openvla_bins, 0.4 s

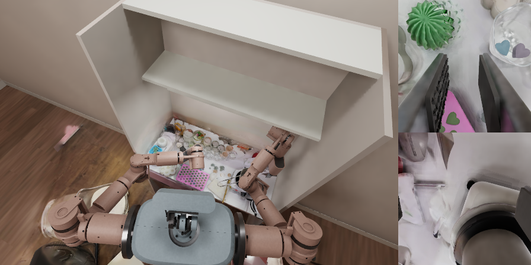R 394 210 1236, -3 54 84, -9 84 -54, 82. L -95 153 1343, -26 22 94, 80 -50 34, 21. Camera 1274, 2 -54 -84

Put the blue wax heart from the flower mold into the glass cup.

128 128 128 128 128 128 255 112 142 129 130 113 106 67
